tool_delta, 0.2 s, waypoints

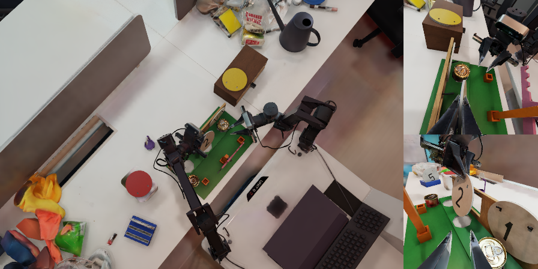R 135 1400 365, -94 13 -32, -32 -1 95, 25. L 7 1348 323, 67 47 57, 73 -28 -63, 4. Camera 1498, 0 97 24, 100 0 0

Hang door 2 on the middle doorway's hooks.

R500500500500500500501 L495492500500499500496
